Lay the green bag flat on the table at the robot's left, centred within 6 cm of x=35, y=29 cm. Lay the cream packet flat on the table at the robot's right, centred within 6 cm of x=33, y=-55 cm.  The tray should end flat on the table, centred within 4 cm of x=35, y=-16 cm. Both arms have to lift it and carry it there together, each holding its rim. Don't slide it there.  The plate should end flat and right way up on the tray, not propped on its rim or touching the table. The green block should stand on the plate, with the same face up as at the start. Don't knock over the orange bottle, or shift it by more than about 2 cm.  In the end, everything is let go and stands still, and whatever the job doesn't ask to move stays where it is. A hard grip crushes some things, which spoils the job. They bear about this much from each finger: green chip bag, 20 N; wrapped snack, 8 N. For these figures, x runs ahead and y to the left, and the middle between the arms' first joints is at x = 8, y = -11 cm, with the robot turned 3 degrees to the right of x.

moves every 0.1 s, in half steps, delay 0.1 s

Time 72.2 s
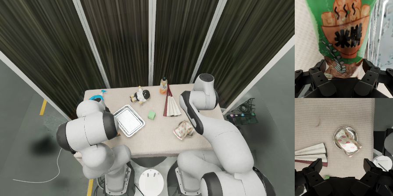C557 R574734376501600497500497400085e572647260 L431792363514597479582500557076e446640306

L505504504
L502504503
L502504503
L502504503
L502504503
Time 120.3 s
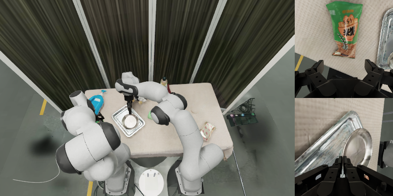C557 R464791400504577437503437423003e530690357 L409769361515596478582500557085e450639291

R490500513504508502497
R490500513504508502497
R491500512504508502497
R493500511503506501497
R498498508
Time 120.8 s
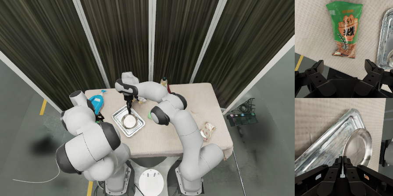C557 R462791401502578438502438422003e530691357 L409769361515596478582500557085e450639291

R501498506
R502500503
hold
hold
hold
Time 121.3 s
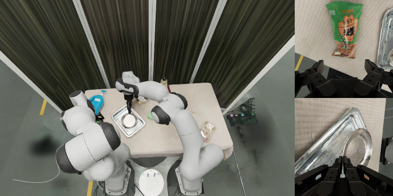C557 R462791402501578438501438422003e531691358 L409769361515596478582500557085e450639291

hold
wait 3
R502512508
R503520512
R504526514
R506530513
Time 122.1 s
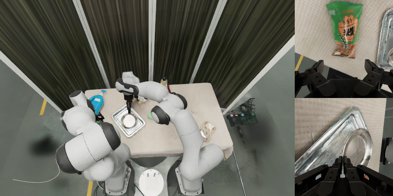C557 R462792402500578438501438422003e531692358 L409769361515596478582500557085e450639291

R505530511
R506526510
R506520510
R507518507
R507518507
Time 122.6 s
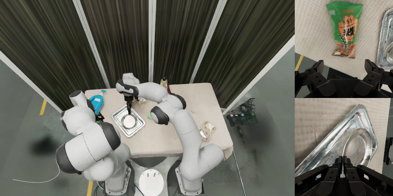C557 R462796402500578437500437422003e530695359 L409769361515596478582500557085e450639291

R507514507
R509510506
R509506506503496501519
R509502506503496501519
R509502506503496501516
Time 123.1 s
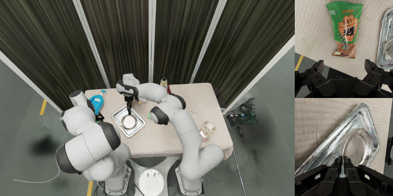C557 R461798403500578437500437422015e530696359 L409769361515596478582500557085e450639291

R509502506502496499507
R508502505
R508500505
R506500501
R504500500
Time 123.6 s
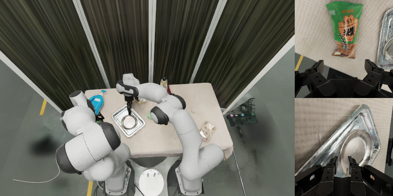C557 R462798404501578438501438422022e530696359 L409769361515596478582500557085e450639291

hold
hold
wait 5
R501490506
R501480516
R499460522
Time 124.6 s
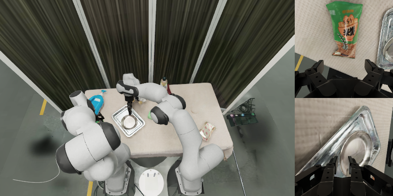C557 R463797404501578438501438422022e530696359 L409769361515596478582500557085e450639291

R499444524
R505432520503500501540
R514424515503500501540
R532434506508488505540
R546442498512474509538
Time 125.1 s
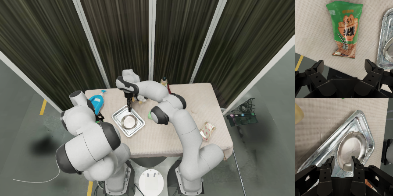C557 R463788408502579439504439421045e531693358 L409769361515596478582500557085e450639291

R559460489517464513529
R567474480521460515520
R569484474524458516510
R573488469524458516500
R576488467525456518500
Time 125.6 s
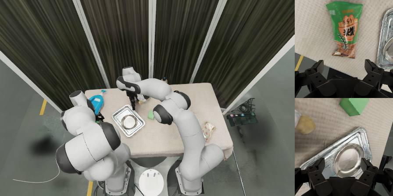C557 R472784408509586450529450418074e535681354 L409769361515596478582500557085e450639291

R576486467523456519500
R578486466523456519500
R578484466523456519500
R575486466526456519500
R572486465526456519500
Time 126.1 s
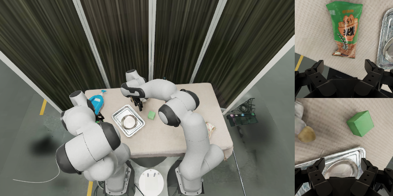C557 R484783407513593465556465425074e541666345 L409769361515596478582500557085e450639291

R571486463526456519500
R571486463526456519500
R571486466526456519500
R571486466526458519500
R572486468526458519500
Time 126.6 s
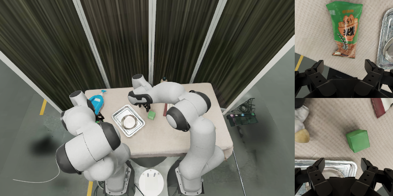C557 R494782404510598482578481440074e549655336 L409769361515596478582500557085e450639291

R572486468526456519500
R568494470525460518500
R559500470524466516500
R548504475520472513500
R534510479515482509500
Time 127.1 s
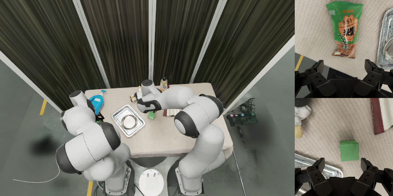C557 R505782401503600495592496460074e555648327 L409769361515596478582500557085e450639291

R521514485510492505500
R512514488507498503500
R507516493505500504500
R507518496505500504500
R505520497505500504500
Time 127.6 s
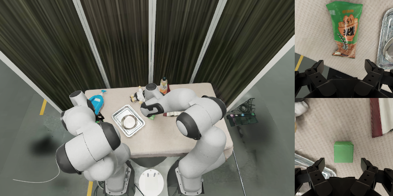C557 R507785399502600498593498464074e556647325 L409769361515596478582500557085e450639291

R506520499
R504516500
R503512501
R501510502
R501508502
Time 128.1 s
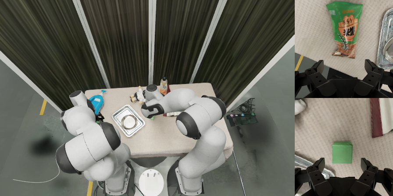C557 R508786399501600498593498465074e556647326 L409769361515596478582500557085e450639291

R501508502
R502508499
R502506499
hold
hold
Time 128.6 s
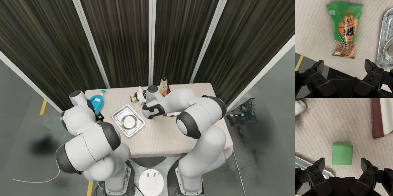C557 R508787399500600500593500464074e557648327 L409769361515596478582500557085e450639291

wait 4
R498516504
R496534505
R496554505
R498566504
R500564504
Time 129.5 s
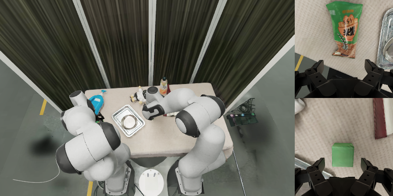C557 R508791399500600500594500465074e556649329 L409769361515596478582500557085e450639291

R501556506
R502534511
R500518512
R498506513502500499460
R498500513502500499460
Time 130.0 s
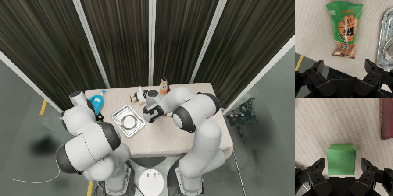C557 R508799398499600499594500465070e554652334 L409769361515596478582500557085e450639291

R500500512502500499460
R500500512501500497460
R501500509501500497460
R499502506499500498460
R497504499499500498460
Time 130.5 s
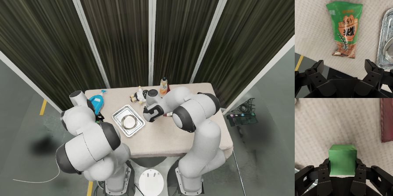C557 R508799400500600501594500465042e554653335 L409769361515596478582500557085e450639291

R498502497499500498460
hold
hold
hold
hold
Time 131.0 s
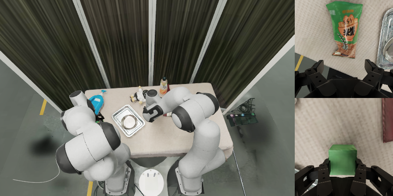C557 R507799400500600500594500465042e553652334 L409769361515596478582500557085e450639291

R503476498
R503452498
R492426495500496500490
R483406492501492502490
R457404480499480503490
R439412469499468503490
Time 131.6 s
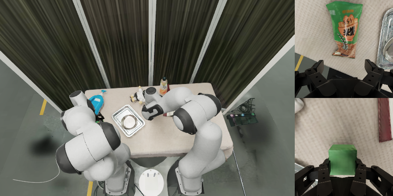C557 R506790401502600501595498467042e554650331 L409769361515596478582500557085e450639291

R440434467498466504490
R430456463496462505490
R423474463496460505490
R430484466496464505490
R421490467496460505490
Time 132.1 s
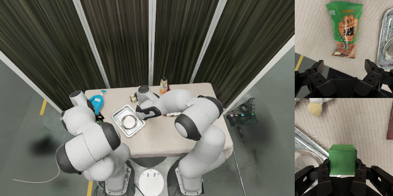C557 R493782395502600502599498489042e553648325 L409769361515596478582500557085e450639291

R415496468495458503490
R422500473495462503490
R418504473497460502490
R414506475497456502490
R424506479498460501490
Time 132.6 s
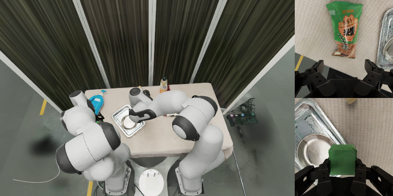C557 R479781390501600501599499511042e550649326 L409769361515596478582500557085e450639291

R426514480498460501490
R433520483498462501490
R441524485496466500490
R448522488496470500490
R463516493497478502490
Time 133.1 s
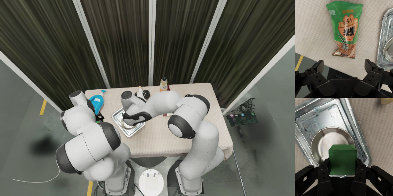C557 R468784386501600501596499529042e545652329 L409769361515596478582500557085e450639291

R472516496498482501490
R480516498498486501490
R482516497498488501490
R482518497499488503490
R482518497499490503490
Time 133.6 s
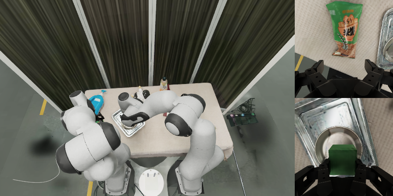C557 R464788385502600500593498536042e543655333 L409769361515596478582500557085e450639291

R482518497498490504490
R483516499499490506490
R484510501499492506490
R485506502500492504490
R486500504500494504490
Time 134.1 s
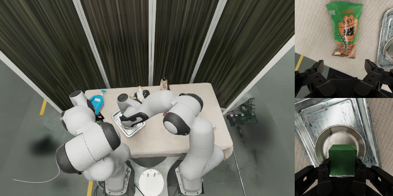C557 R463791384503600499592498538042e541657334 L409769361515596478582500557085e450639291

R488498503501494506490
R489498502501494506490
R491498501500494504490
R493500500500496504490
R494500499
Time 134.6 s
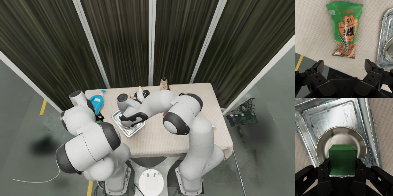C557 R462791385502600500592499540042e541657334 L409769361515596478582500557085e450639291

R494500499
hold
hold
hold
hold
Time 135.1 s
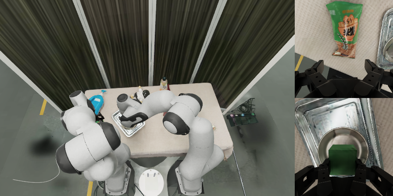C557 R461791385501600500591499541042e541657335 L409769361515596478582500557085e450639291

hold
hold
hold
hold
hold
hold
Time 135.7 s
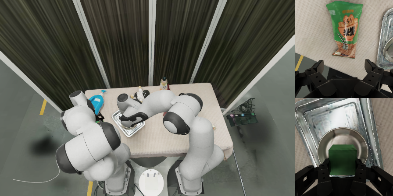C557 R462791385500600500591500541042e541658335 L409769361515596478582500557085e450639291

R500510500
R499518503
R500522504
R499524506
R500524507
R501522509
R502520511
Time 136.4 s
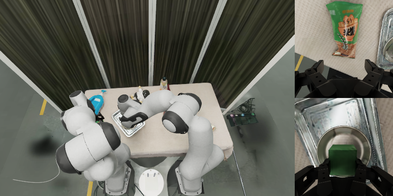C557 R461795384500600498591501541042e540659337 L409769361515596478582500557085e450639291

R500520512
R501514513
R501508513
R501504513
R499502514
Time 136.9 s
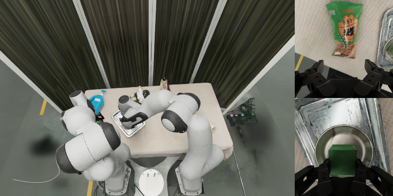C557 R462797384499600498592502540042e540660338 L409769361515596478582500557085e450639291

R499502514505498497522
R499502514505498497522
R498502513503498498522
R497502507503500498515
R497502502502500499505
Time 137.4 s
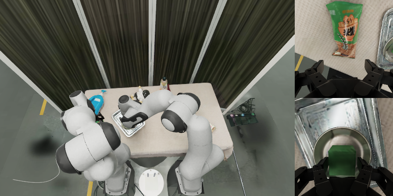C557 R462797386500600499591500541065e539660338 L409769361515596478582500557085e450639291

hold
hold
hold
hold
hold
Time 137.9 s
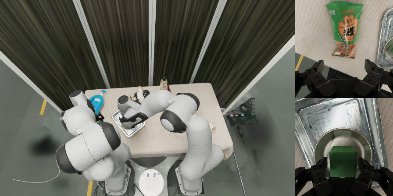C557 R461797385500600500591500542065e539661338 L409769361515596478582500557085e450639291

hold
hold
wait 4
R502476499 L514512515502498499460
R502452499 L527522533502496496460
R502432499 L544536553504492491460
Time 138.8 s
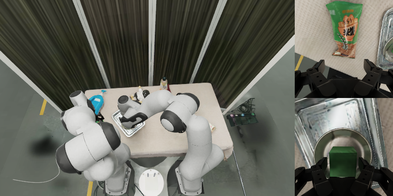C557 R461796386500600500591500541065e539660337 L409770361515596478582500557071e449639293

R505416497 L558546572504488488465
R508416490 L561548575506488487475
R514428503492498498471 L561550580506488487485
R517442516485492498471 L562552582505486485495
R521456530480488498475 L561552584505486485500
